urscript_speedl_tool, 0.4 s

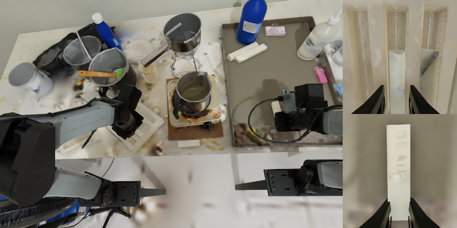R 317 702 241, -1 95 33, 100 0 4, 21. L -250 680 234, -15 98 13, 64 -1 77, 30. Camera 727, -13 92 38, 99 14 0

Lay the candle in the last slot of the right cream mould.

speedl(in_tool([0.044, -0.025, -0.091, 0.07, 0.01, 0.03]), a=5) # right
rq_move(232) # right
speedl(in_tool([-0.010, 0.021, -0.107, -0.22, -0.10, 0.18]), a=5) # left
rq_move(137) # left
